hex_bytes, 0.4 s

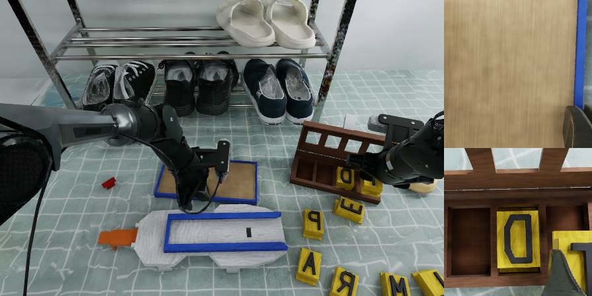R 319 455 357, 17 87 46, 94 -1 -33, 35. L -40 502 340, 31 95 1, -9 4 -100, 5. Camera 527, 0 72 69, 100 0 0

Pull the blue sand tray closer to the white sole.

800800800800800800FFF80E7FE805800800800FFF
